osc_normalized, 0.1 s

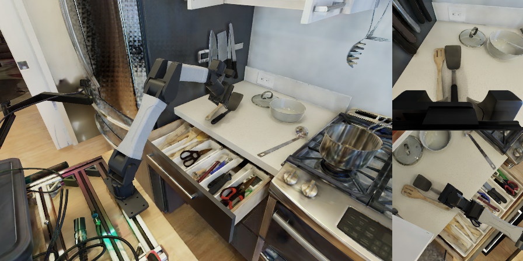R 593 128 88, 71 12 -69, 18 -98 0, 48. Camera -133 -518 601, 54 62 -57, 75 -66 -1

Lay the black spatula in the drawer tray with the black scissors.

[0.042, 0.013, -0.010, -0.002, -0.013, 0.004, -0.29]
